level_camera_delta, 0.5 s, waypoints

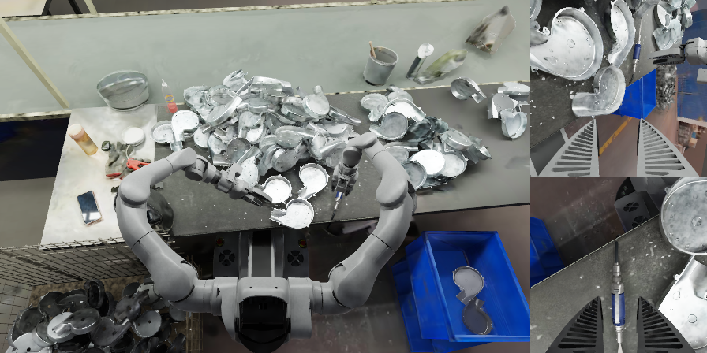R 378 1300 618, 7 100 -6, -92 9 38, 53. L 27 1231 532, 80 58 -17, 58 -81 -5, 59. Camera 1402, 2 88 47, 100 -2 0

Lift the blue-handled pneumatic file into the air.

R514536505516495507501 L539495491512472478501
